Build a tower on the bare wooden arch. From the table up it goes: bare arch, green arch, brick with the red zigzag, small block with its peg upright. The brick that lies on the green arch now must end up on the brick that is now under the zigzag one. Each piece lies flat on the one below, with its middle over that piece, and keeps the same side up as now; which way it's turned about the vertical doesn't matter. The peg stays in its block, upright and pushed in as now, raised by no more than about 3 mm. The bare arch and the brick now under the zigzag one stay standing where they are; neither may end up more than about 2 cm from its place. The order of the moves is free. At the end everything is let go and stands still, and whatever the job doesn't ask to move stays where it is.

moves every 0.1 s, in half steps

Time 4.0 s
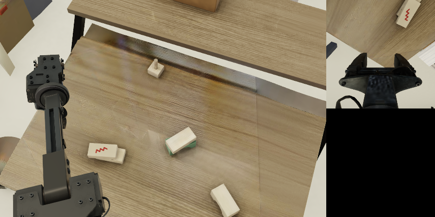C563 R445682341483598495533500405056

R525512492503514495500
R552518482507528487500
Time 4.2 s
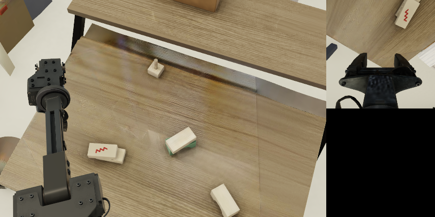C563 R447685339485599495528500404056

R574534467504540483500
R590540463505548481500
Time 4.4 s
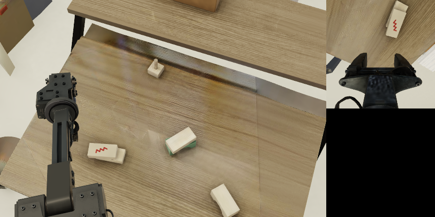C563 R454689336492600499514500401056

R579536466502540484500
R562530475501532488500
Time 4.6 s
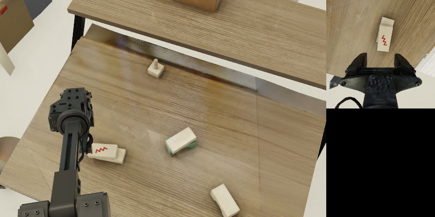C563 R461693333497600499502499400056

R543528484501524490500
R533534486496516493500
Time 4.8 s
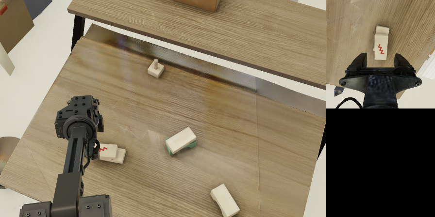C563 R465696331500600500495500400056

R518526494497508497500
R506516500
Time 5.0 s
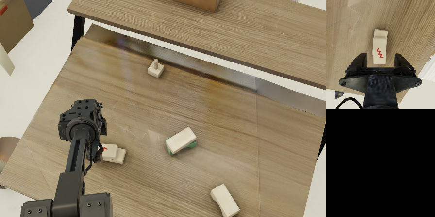C563 R466698331500600499494499400056

R503508503
R504504501
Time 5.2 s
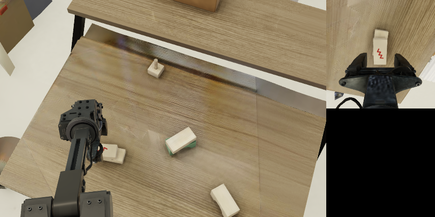C563 R466699331500600499493499400056

hold
hold
hold
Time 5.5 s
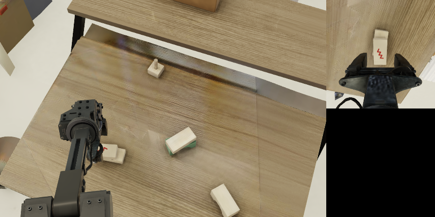C563 R466699331500600499493499400056

hold
hold
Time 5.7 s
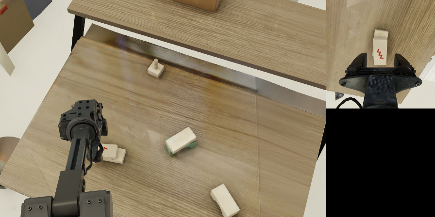C563 R466699331500600499493499400056

hold
R498518500502498499500
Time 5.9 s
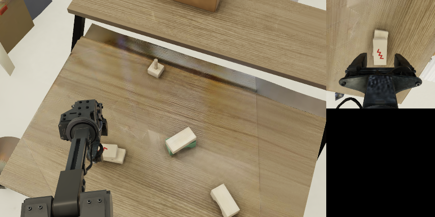C563 R466700331501600500493500400056

R494536499502496499500
R495536497
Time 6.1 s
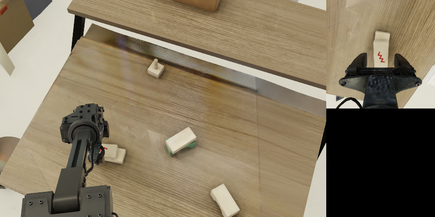C563 R466703331501600501493501400056

R495530497
R497516497498498500460
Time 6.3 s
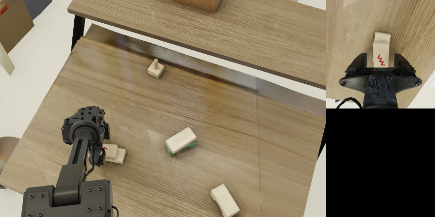C563 R466706331501600500492500400049

R499506498498498500460
R498500500500498500474
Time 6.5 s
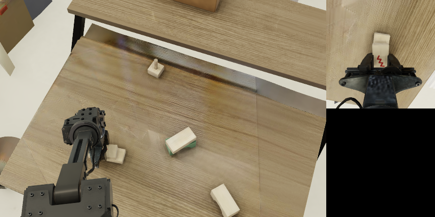C563 R466706331501600500492500400028

R496500499500498500488
R496500499500498500488
R496500499500498500488
R510478494500506500490
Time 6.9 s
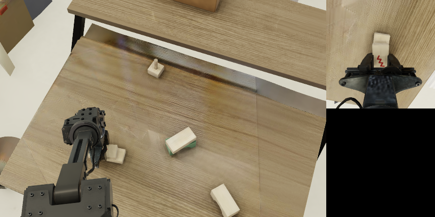C563 R466706331501600500492500400028

R523456489500514500490
R555466477504540501490
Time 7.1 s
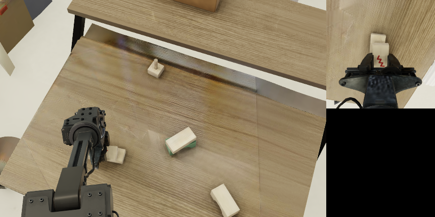C563 R467704329501600498491498400028

R583480467509564504490
R612494450505578503490
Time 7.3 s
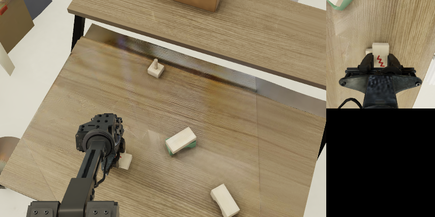C563 R477703324501600499466499406029

R623498445506586501490
R620508444501584502490
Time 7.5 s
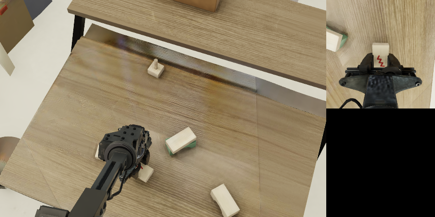C563 R488703319501600499441500419029

R612516442499578504490
R590514455500562502490
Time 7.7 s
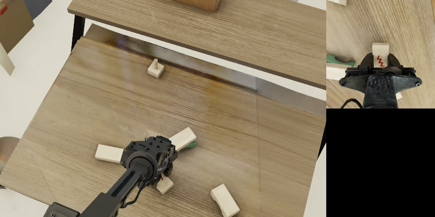C563 R496704315500600499427500431029

R569510466500548500490
R545512476500534500490
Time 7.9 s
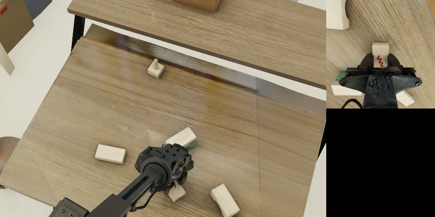C563 R503705311500600499417500444029

R533512484502524500490
R517514490500512502490
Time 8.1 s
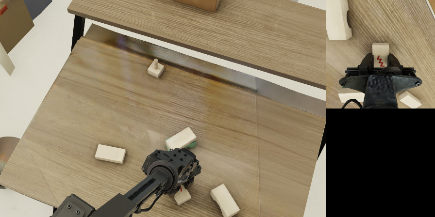C563 R507707310501600499413500451028

R507516496500504500490
R502510499
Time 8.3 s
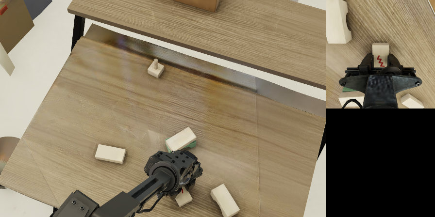C563 R507708309501600499413500452028

hold
hold
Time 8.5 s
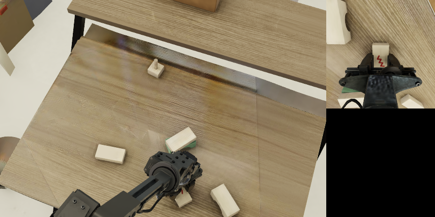C563 R507708309501600499413500452028

hold
R502506500501500502490
R500510500
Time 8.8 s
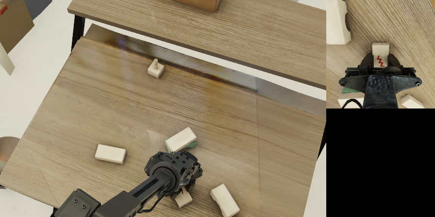C563 R507709309500600500412500452028

R500508498501500502514
R500504500501500502512
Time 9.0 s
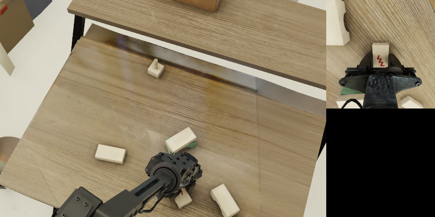C563 R507710309500600500413500451035

R502500500500502500508
hold
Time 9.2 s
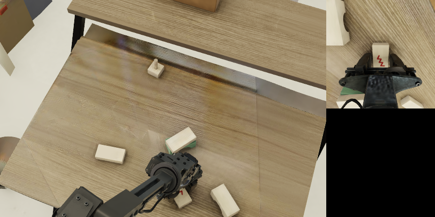C563 R507710309500600500413499451039

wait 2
R505468505500504498507
R510434509501508496507
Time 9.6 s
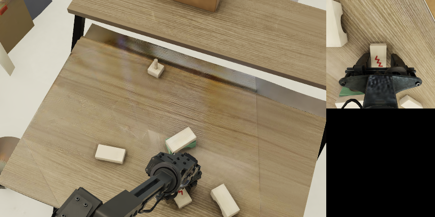C563 R506709308498600498412497452042

R506436534503540497511
R502450558503568497508
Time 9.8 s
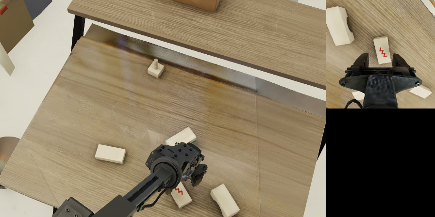C563 R508701312499600499403499475051

R498466565500580498505
R497472567499586498500
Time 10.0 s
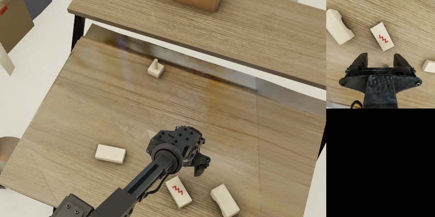C563 R508698318499600500400499509053

R497478567499588498500
R497482567500588498500
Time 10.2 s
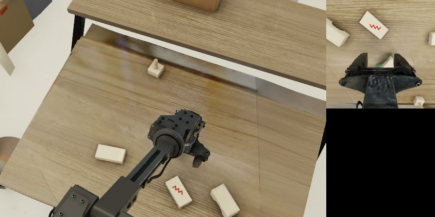C563 R509695325499600500410499544054

R497488561499578498500
R497494553498568500500
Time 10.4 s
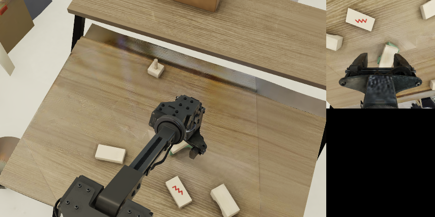C563 R509694329500600500423500564054

R498502541498550500500
R496506530500534500500
